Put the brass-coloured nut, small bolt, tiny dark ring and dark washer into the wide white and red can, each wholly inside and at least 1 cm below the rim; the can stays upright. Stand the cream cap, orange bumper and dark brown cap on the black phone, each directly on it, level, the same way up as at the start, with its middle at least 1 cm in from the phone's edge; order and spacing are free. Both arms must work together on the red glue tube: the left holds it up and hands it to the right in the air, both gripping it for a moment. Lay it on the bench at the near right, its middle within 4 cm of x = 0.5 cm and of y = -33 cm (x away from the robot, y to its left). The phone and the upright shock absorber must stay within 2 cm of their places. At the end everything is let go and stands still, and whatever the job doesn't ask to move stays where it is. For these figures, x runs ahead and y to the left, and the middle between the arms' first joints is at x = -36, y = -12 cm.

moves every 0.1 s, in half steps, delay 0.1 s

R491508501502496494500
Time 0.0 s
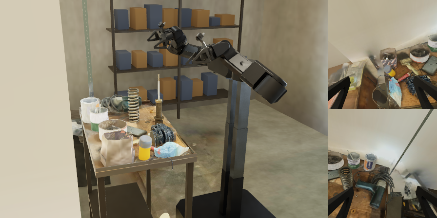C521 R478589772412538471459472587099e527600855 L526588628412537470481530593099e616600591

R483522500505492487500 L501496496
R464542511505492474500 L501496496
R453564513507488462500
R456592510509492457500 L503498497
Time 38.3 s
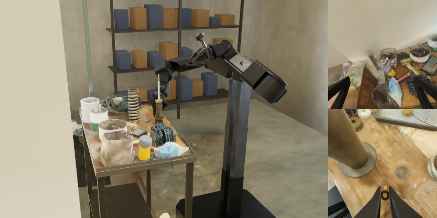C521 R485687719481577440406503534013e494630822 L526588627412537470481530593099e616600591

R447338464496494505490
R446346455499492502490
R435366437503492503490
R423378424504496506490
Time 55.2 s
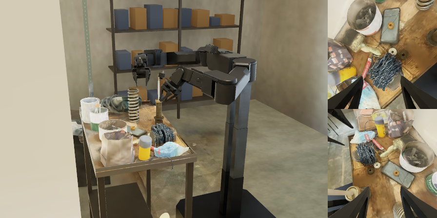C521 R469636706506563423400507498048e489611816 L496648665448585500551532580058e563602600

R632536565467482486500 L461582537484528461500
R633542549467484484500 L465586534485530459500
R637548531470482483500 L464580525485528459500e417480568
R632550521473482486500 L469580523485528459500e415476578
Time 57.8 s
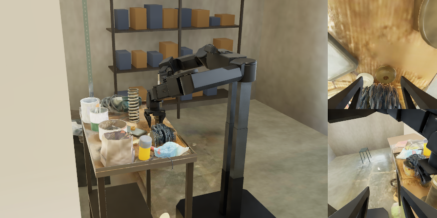C521 R516649719533520408406516470049e507630839 L486689679502600492593502536058e528602630

L509536499
L508522496501500498493
L509516493501500498493
L513516488499500497495
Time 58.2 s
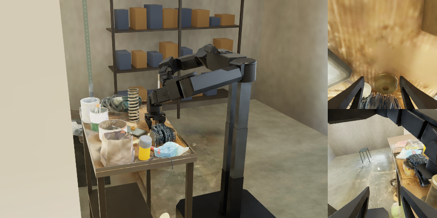C521 R516649719533520408406516470049e507630839 L486694678502600492593501537054e527605630

L515516486
L514514490
L513514492
L512512496501500498479
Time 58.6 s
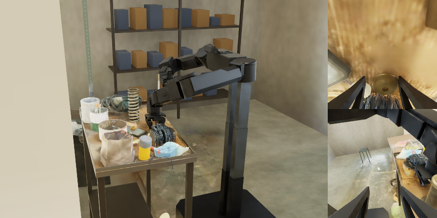C521 R516649719533520408406516470049e507630839 L487695677502600491593501536050e528606630

L512512496501500498479
L511510498501500496490
L513510498501500496490
L511510498501500498490e506516489
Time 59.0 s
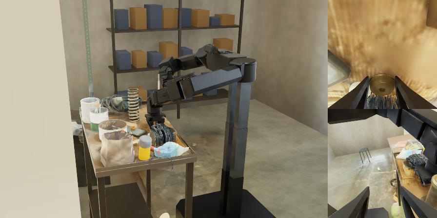C521 R516649719533520408406516470049e507630839 L487695677502600491593501536039e528606630

L511510498
L511510500
L511510500
L511510500
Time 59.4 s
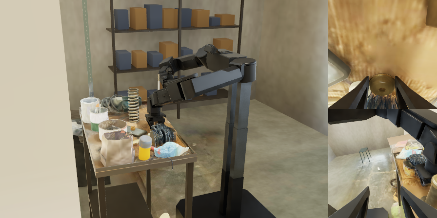C521 R516649719533520408406516470049e507630839 L487695677501600492593502536039e528607629

L511510500
L510510501
L509510499
L510510501
L509496499
L509484499
L504458501501498498490
L494434504
L460426511504486508490
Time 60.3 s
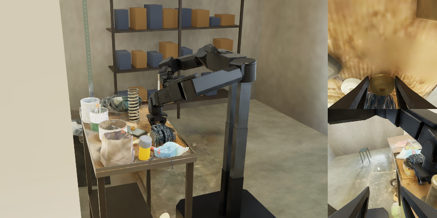C521 R516649719533520408406516470049e507630839 L490695676506599491593498537039e529606628

L433428517507470511490
L407450523507458511490e475470542
L386462530507450511490e462480561
L374472534501458509490
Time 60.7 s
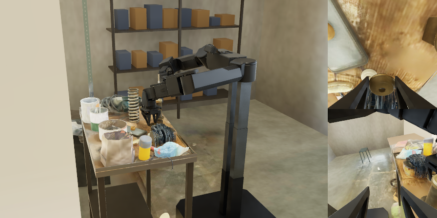C521 R516649719533520408406516470049e507630839 L482685678505600498583497556039e528601629

L378486533504462506490
L386496534504464506490
L401506539503466503490
L421512538503470503490
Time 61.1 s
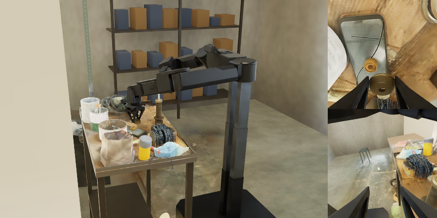C521 R516649719533520408406516470049e507630839 L457683685501600499564500577039e519604647

L433516534502476505490
L458520517501484503490e483518560
L476524508501490503490e489516543
L485518499
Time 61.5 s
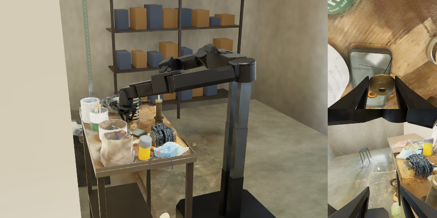C521 R516649719533520408406516470049e507630839 L447687691500600502552499585039e514609660

L495518502
L497514509
L498512512
L496504511
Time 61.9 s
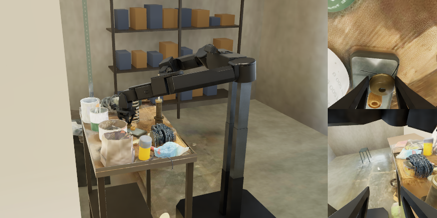C521 R516649719533520408406516470049e507630839 L446691690499600501551500586039e514612663

L497500509
L499500510
L499500510
L499500510
L499500508
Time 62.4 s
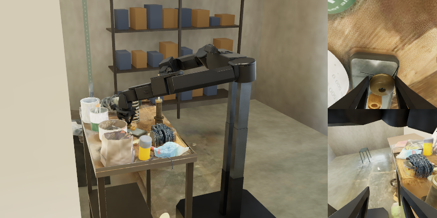C521 R516649719533520408406516470049e507630839 L446692690498600501551500586039e513612663

L500500506
hold
hold
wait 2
L500500500500500500516
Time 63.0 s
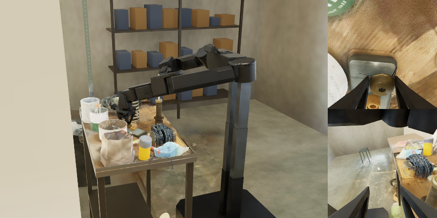C521 R516649719533520408406516470049e507630839 L446692691498600501551500586039e513612664

L500500500500500500516
L500500500500500500512
L499496497
L499496497
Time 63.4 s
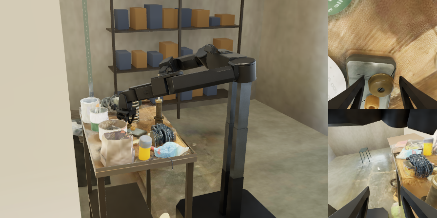C521 R516649719533520408406516470049e507630839 L446692691499600501551500586053e513612664

L499496497
L499496497
L497488497
L499484497
L499476497
L498468499
L497460497
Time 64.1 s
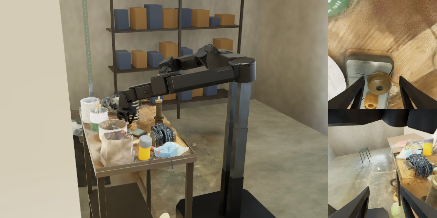C521 R516649719533520408406516470049e507630839 L446691692499600500552500585053e513611664

L499458496
L513454488501502498500
L526450481499504496500
L555468464498508493500
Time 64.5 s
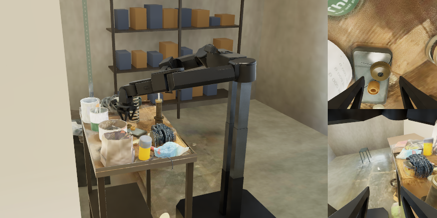C521 R516649719533520408406516470049e507630839 L448684691500600499553501585053e514606660

L581488450495514490500
L607506438493518489507e540458406
L616510435493518491507e546458406
L602494445489520483500
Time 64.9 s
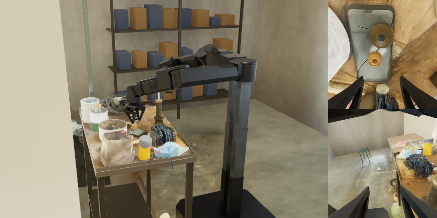C521 R516649719533520408406516470049e507630839 L460682681504600495558501582056e519600647

L581486456485518476500
L544494471485512482500
L527504482490510486500
L519520483494504492500
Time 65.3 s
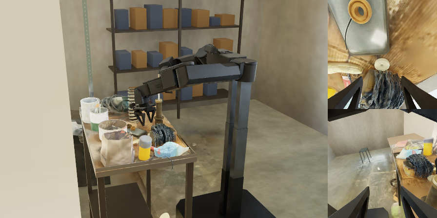C521 R516649719533520408406516470049e507630839 L476681671517597485567500574059e524595638

L510530491
L508522494
L510516497
L503506497
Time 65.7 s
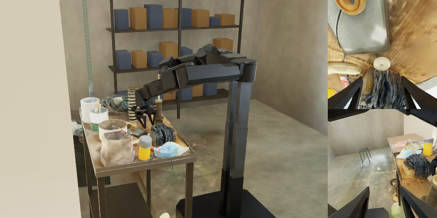C521 R516649719533520408406516470049e507630839 L478684669519597483568500573059e524596638

L501504496
L503504497
L503504497
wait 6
L503518497
L509534493
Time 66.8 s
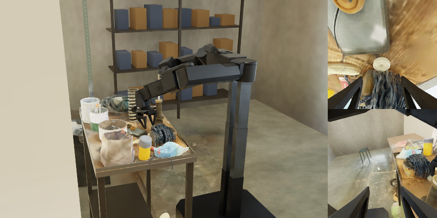C521 R516649719533520408406516470049e507630839 L478685669518597482568500573059e523597638

L514546490
L513544488
L506532489
L501522490
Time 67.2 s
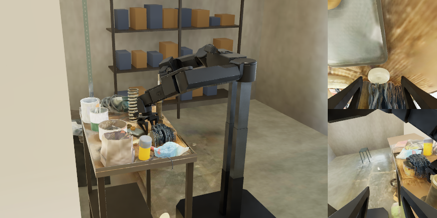C521 R516649719533520408406516470049e507630839 L481693669519597483569499572059e523602638

L497514490
L498510493e503520491
L498506495e503518491
L499506496
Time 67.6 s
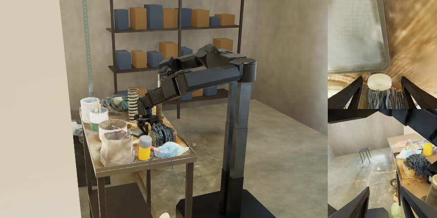C521 R516649719533520408406516470049e507630839 L481696668519596481570500572059e523604638

L499504496501496498462
L499504496501496498462
L498504495500496500476
L501504498500498500489
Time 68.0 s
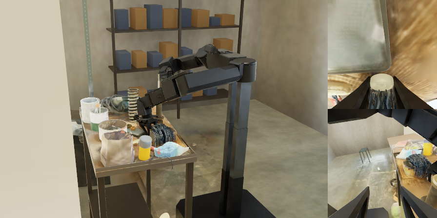C521 R516649719533520408406516470049e507630839 L480696668519596482569500572034e523605637

L501504498500498500489
L501504498500498500489
L498492499
L496480501
L487456506502500501490
L481436510503502503490
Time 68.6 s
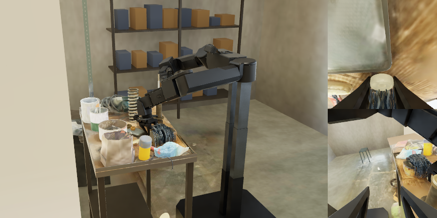C521 R516649719533520408406516470049e507630839 L481695668520596482569500573034e523604637

L459426513506516513490
L447430517510528519490
L447460513509530518490
L449480507507528515490
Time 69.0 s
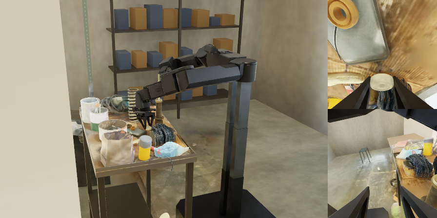C521 R516649719533520408406516470049e507630839 L475686670512598484578501562034e523599638

L455492507499520504490
L464496513492516493490
L464502519490516492490
L466508511488516492490
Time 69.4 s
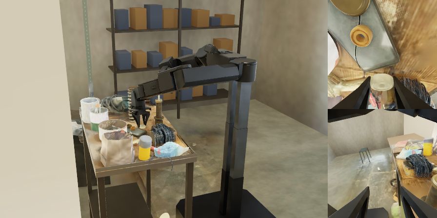C521 R516649719533520408406516470049e507630839 L468685672508598482588501547034e521600643

L476520502491510495490
L479530499494502500490
L492528497
L496520501
